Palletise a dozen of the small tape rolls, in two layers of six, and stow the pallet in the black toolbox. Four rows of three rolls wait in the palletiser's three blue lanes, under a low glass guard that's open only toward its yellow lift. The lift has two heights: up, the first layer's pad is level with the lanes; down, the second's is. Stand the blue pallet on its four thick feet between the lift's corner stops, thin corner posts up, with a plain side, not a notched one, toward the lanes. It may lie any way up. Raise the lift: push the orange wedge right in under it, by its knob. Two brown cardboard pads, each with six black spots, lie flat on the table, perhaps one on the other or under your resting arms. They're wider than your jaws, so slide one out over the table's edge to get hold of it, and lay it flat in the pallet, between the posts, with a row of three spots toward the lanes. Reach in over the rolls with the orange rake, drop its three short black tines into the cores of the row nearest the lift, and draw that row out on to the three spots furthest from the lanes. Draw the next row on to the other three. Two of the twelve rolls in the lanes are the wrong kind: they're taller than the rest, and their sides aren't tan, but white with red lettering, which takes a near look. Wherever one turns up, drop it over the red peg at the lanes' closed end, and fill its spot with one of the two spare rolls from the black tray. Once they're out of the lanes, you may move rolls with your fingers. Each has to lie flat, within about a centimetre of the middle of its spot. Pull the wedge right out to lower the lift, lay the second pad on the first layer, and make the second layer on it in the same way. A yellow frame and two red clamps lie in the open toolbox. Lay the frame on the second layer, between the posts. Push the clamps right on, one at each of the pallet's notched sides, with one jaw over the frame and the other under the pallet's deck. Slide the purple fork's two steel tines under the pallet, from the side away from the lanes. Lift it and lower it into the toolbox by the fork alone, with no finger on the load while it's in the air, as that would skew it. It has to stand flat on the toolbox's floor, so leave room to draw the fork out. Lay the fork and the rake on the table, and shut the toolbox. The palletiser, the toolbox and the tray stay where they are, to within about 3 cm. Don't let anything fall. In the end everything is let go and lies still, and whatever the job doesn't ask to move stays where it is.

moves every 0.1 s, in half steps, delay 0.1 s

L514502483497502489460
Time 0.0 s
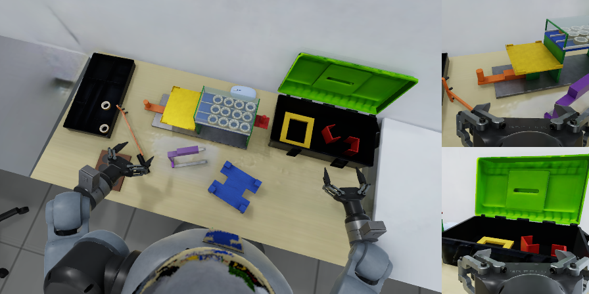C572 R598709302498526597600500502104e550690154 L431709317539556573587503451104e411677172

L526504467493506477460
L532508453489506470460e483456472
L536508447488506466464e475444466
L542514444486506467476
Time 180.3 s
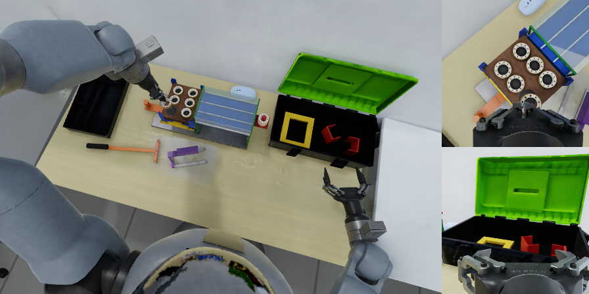C572 R598709302498526597600500502104e550690154 L451694354517598508553498415006e417556286

L504522501
L505518503501502502496e527502513
L505512503e530498510
L501510502501502502496
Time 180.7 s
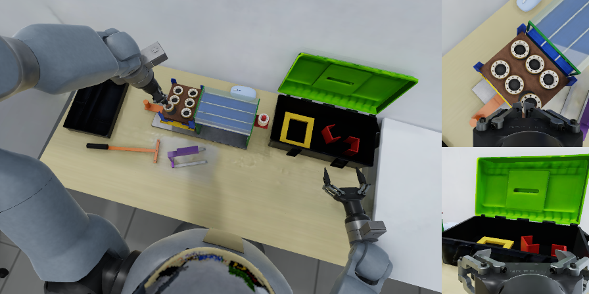C572 R598709302498526597600500502104e550690154 L452698354516598508551499414006e420557289

L499512502
L501512502502502499496
L503510503
L502506499e516500504
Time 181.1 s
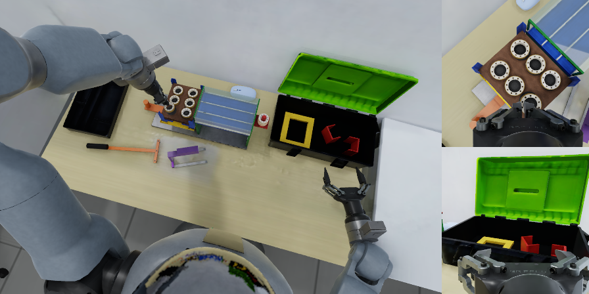C572 R598709302498526597600500502104e550690154 L452700354516598509550500414006e422558290

Le515498502
hold
hold
hold
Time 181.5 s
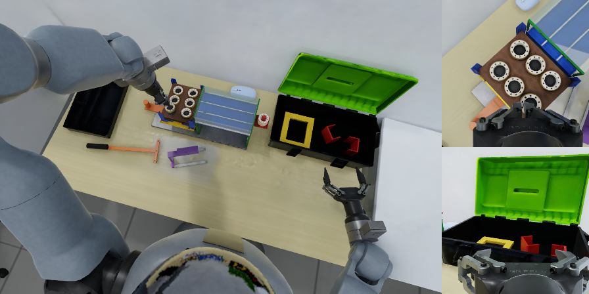C572 R598709302498526597600500502104e550690154 L452701354516598509550500414006e423558291

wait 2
L502502499
L502506499
L502510499
L502512499
L502512499
L502512499
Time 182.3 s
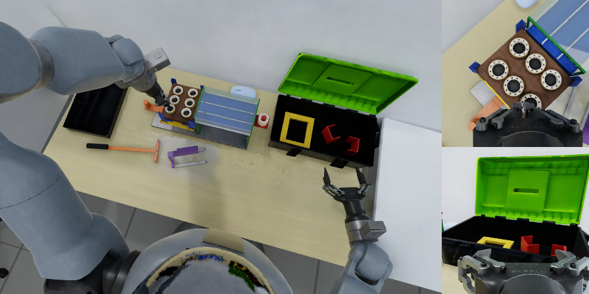C572 R598709302498526597600500502104e550690154 L452703354516598509550500413006e424559292

L502512501
L502510501
L501504502
hold
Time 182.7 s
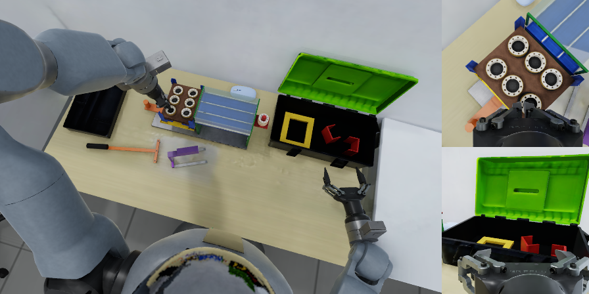C572 R598709302498526597600500502104e550690154 L452705353515598508550499413006e424560293

hold
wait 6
R491482478493490498460 L500500500501500502514
R481464456486478494460 L500500500501500502511
R489466464489482493460 L501500498498500501508
